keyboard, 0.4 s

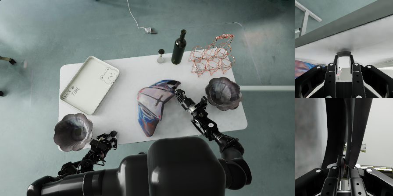R 161 1100 418, -54 19 82, -7 -98 18, 10. L -223 1143 135, 34 62 70, -90 0 44, 26. Camera 1166, -1 95 31, 100 1 0

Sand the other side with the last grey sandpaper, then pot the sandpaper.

R> x10 L> d12 r41 w9 i2 l2 x26
